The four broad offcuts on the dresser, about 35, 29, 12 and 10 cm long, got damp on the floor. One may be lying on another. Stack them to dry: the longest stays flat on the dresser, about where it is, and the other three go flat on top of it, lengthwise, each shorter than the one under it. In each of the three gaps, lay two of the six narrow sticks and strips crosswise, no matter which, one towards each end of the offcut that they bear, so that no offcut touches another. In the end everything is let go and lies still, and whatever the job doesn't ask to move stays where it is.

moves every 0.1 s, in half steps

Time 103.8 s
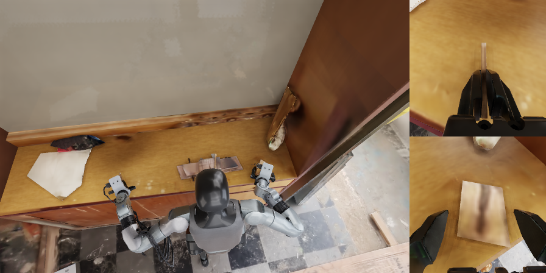C562 R573768343528560574593502463081e584732272 L390766330464556575590498544006e430731259

R509512506 L552482525508506500495
R509510506 L552484523506506499495
R507510506 L560484527506508499495
R507512506 L577482532509510498495
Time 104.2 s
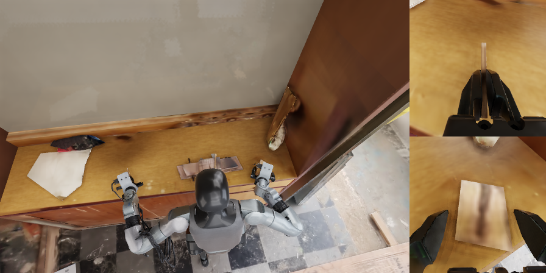C562 R574769344529560574593501463081e584733273 L400764335467552579592497540005e431732258

R507508504 L554490523507508497495
R509508506 L557494520505508497495
R509508508500504500500 L565494522503508496495
R508508510 L582490527505510495495
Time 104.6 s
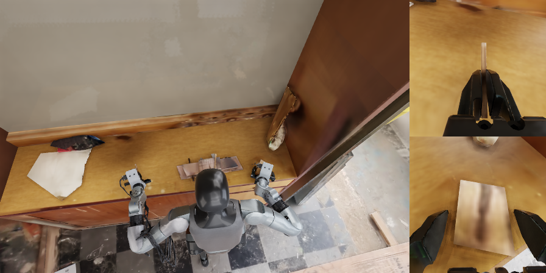C562 R574771345529560574593502463081e584734273 L410761340471550582593496536005e431734258

R507506506 L558496518503506496495e505520507
R507506504 L558496514503508496495e504522509
R507508504 L566498516501508496495
R507508507 L584496519501512496495
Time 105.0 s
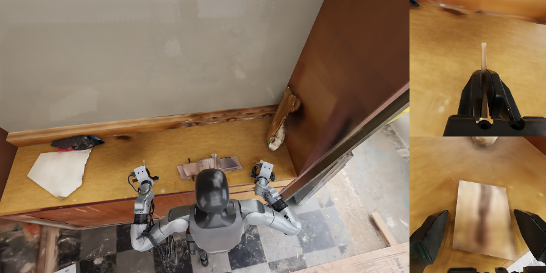C562 R575771346529561574592502462081e584735274 L421760344475548584595494531005e431737260

R507504506 L561500512499508496495
R505502503 L561500511499508496495
R506502501 L569498514501510496495
R506504501 L586494518501512494495
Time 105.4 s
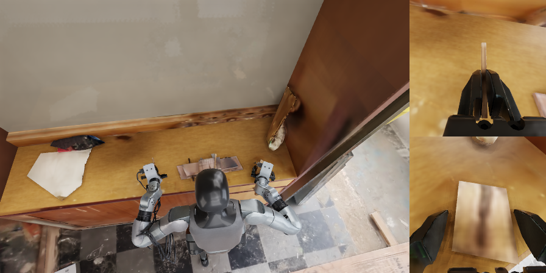C562 R575772346529561574592502462081e584735274 L432758347480547586596492526005e431739264

R506504501 L562500509499508496495
R504502501 L562502507497508495495
L570502506497510495495
L588498510499514494495
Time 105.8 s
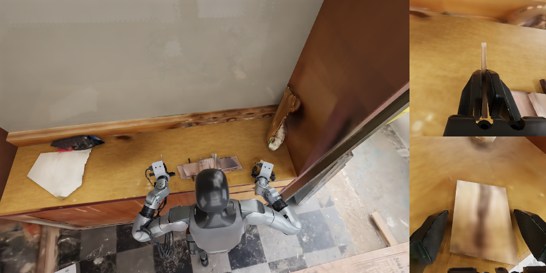C562 R575772346530561574592501462081e584735274 L443757349485547587597491521005e430740270

L591502506495512493495
L593504503493512493495
L588506500491512494495
L587510495489514494495
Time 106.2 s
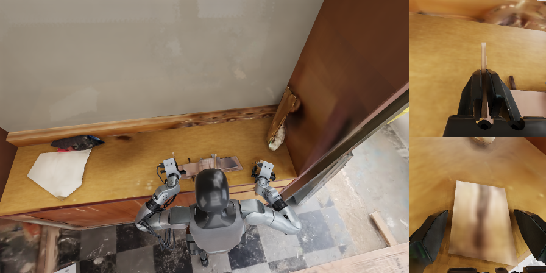C562 R576772346530561574592501462081e584735274 L458755351492547588598488515005e431744281

L589510494489514494495
L589510494489514494495
L589510492487514495495
L588510490486514497495
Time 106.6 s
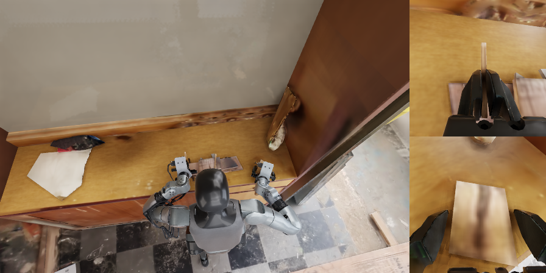C562 R576772346530561574592501462081e584735274 L473755352500551586598485509005e436747294

L576510489488514498495e532504562
L557510489490510500495e508476551
L545508491492508500495
L545508491491508496495
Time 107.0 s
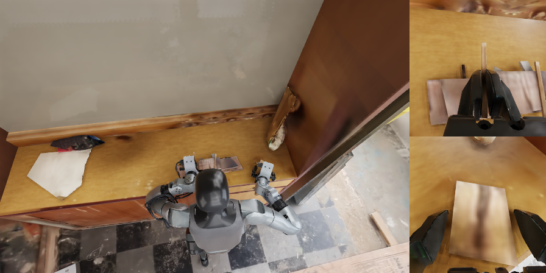C562 R576772346530561574592501462081e584735274 L482754351505554584599485504005e438743304

L545510489491508496495
L545510489491508496495
L546512487490508498495
L542522484488506498495
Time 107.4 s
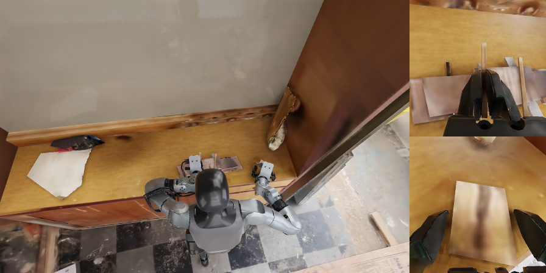C562 R576772346530561574592501462081e584735274 L490754350510555583599483500005e439734312

L535526487490506498495
L527530489490504498495e521498519
L515520497
L508514502
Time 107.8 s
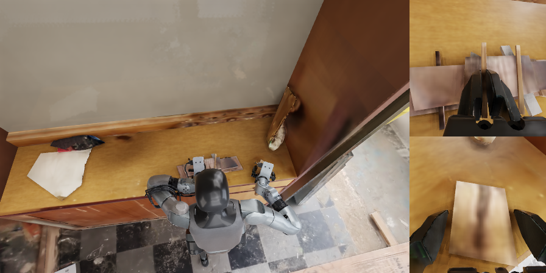C562 R576772346530561574592501462081e584735274 L493759349511560579598482500005e442732316

L506510501
L506510501
L508508502
L508508502
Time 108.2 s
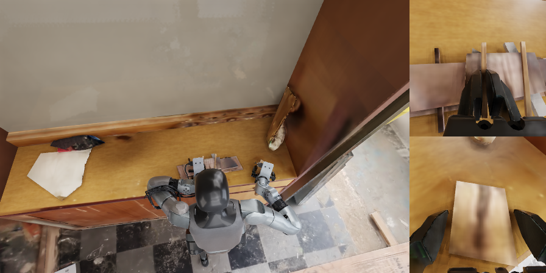C562 R576772346530561574592501462081e584735274 L493762349510560579598483500005e442734315

L508506502
L508502502
L508500500
L508500500
